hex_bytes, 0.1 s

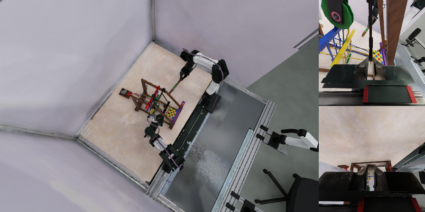R 200 1186 597, -17 96 -23, 78 -1 -62, 16. L 29 1135 265, 46 1 89, 81 -40 -42, 12. Camera 1298, 1 96 28, 100 -1 0

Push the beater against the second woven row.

800800800800800800FFF800800800800800800FFF
